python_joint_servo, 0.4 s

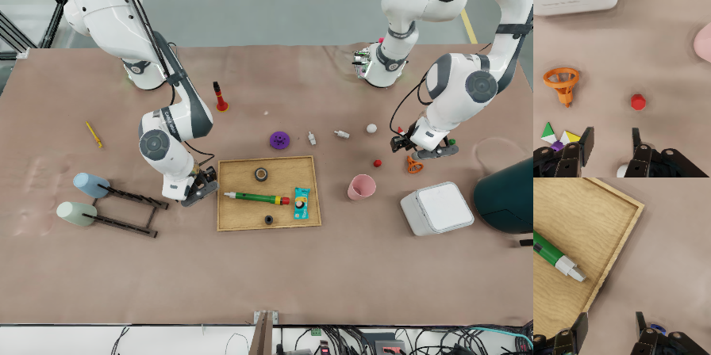R joints 43 29 -16 -107 17 135 -15, 561 -213 88, -3 6 -100, 55 -83 -6, 51. L joints -11 -4 5 -146 0 139 -16, 428 483 132, -8 -1 -100, 17 -99 -1, 40. Camera 829 28 933, -34 -2 -94, 0 100 -2
right.servo_j([0.742, 0.506, -0.281, -1.862, 0.293, 2.361, -0.269])
right.gripper.move(0.051)
left.servo_j([-0.195, -0.070, 0.079, -2.543, -0.003, 2.428, -0.273])
left.gripper.move(0.040)

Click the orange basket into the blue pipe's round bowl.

right.servo_j([0.768, 0.418, -0.344, -1.988, 0.256, 2.332, -0.122])
right.gripper.move(0.050)
left.servo_j([-0.121, 0.068, 0.148, -2.422, -0.028, 2.341, -0.059])
